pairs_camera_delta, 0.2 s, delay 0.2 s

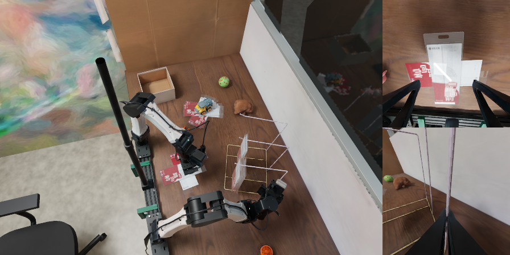R 385 243 1133, 60 -58 55, 79 53 -31, 3. L -15 183 1260, 7 48 87, 31 82 -48, 91. Camera 1240, 0 -52 -85

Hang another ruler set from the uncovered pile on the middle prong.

R: position x=+0 y=+0 z=+0 grip=-3 | L: position x=-11 y=+12 z=+16 rotation rx=-2.6 ry=-6.0 rz=+0.7 grip=+1
